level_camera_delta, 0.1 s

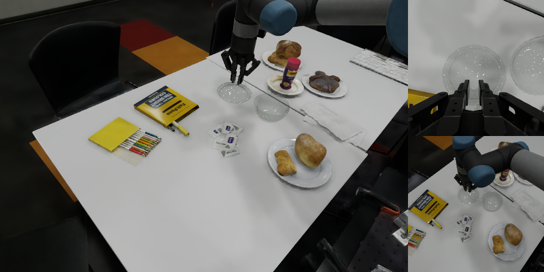R 147 487 771, 0 100 -1, 89 -1 -45, 14. Camera 608, 5 71 71, 100 -7 0

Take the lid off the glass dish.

R458536504500496500490
